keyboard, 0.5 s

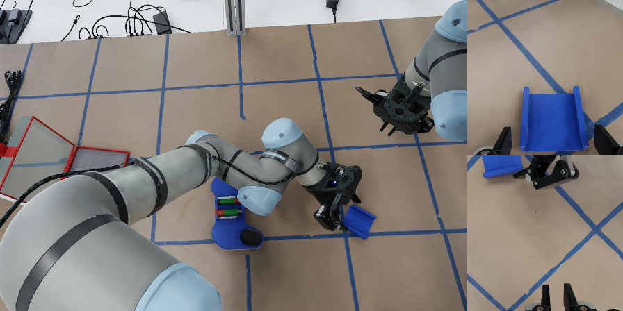R 319 665 364, 0 100 0, -73 0 68, 17. L 245 801 196, 60 71 -38, -54 0 -84, 79. Camera 823, -5 91 42, 100 6 0

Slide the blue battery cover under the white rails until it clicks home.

R> x1 L> d1 f3 s1
